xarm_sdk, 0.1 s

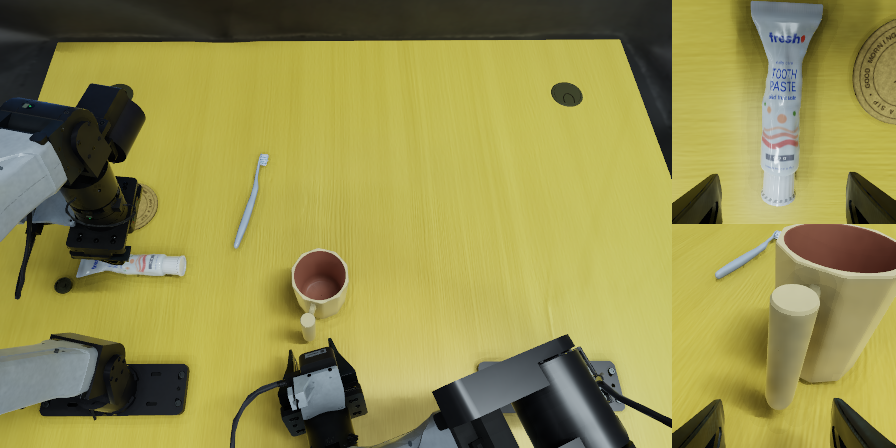R 38 29 56, 91 23 -34, 27 -96 7, 53. L 189 300 111, -1 18 -98, 100 0 -1, 61. Camera -80 0 720, 43 -1 -90, -1 -100 0
right.set_servo_cartesian([38.3, 29.1, 56.0, 168.6, -69.6, 26.3])
right.set_gripper_position(459)
left.set_servo_cartesian([188.6, 300.1, 110.7, -179.5, -10.5, 90.1])
left.set_gripper_position(529)

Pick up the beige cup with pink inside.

right.set_servo_cartesian([51.7, 25.9, 56.9, 177.1, -69.6, 19.0])
right.set_gripper_position(454)
left.set_gripper_position(537)
